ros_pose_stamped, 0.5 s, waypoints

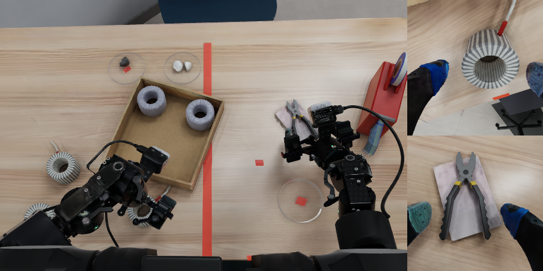R 372 -208 32, 74 22 -63, 28 -96 0, 73. L 190 144 49, 1 1 -100, -50 -87 -1, 82. Camera -1 -11 865, 39 3 -92, 2 -100 -3
right_pose: {position: {x: 0.3720, y: -0.2079, z: 0.0323}, orientation: {x: -0.894, y: -0.130, z: -0.424, w: 0.059}}
right_gripper: {position: 0.0726}
left_pose: {position: {x: 0.1897, y: 0.1437, z: 0.0492}, orientation: {x: -0.966, y: 0.257, z: -0.006, w: 0.006}}
left_gripper: {position: 0.0816}

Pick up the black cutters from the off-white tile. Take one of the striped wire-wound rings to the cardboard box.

right_pose: {position: {x: 0.3709, y: -0.2073, z: 0.0202}, orientation: {x: -0.896, y: -0.129, z: -0.420, w: 0.060}}
right_gripper: {position: 0.0430}
left_pose: {position: {x: 0.1863, y: 0.1411, z: 0.0374}, orientation: {x: -0.965, y: 0.261, z: -0.001, w: 0.001}}
left_gripper: {position: 0.0461}
